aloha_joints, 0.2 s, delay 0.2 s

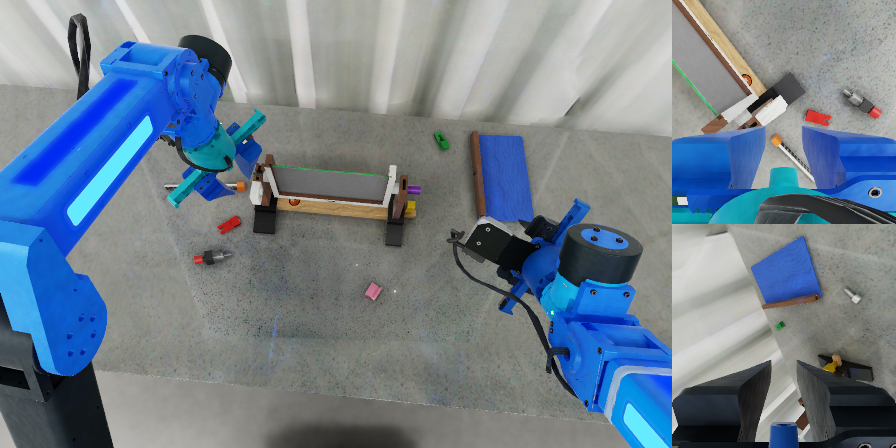R joints -1 82 31 12 -3 -69, 369 -253 185, 76 0 -64, -60 37 -71, 22. L joints -8 127 107 -66 6 -57, 439 158 172, 5 -13 -99, -75 65 -12, 30. Camera 138 -2 750, 38 2 -92, 4 -100 0
[-0.142, 2.222, 1.875, -1.150, 0.113, -0.996, 0.36, -0.012, 1.427, 0.537, 0.203, -0.047, -1.203, 0.26]

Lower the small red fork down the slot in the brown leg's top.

[-0.055, 2.192, 1.631, -0.871, 0.216, -1.516, 0.36, -0.012, 1.427, 0.537, 0.203, -0.047, -1.203, 0.26]
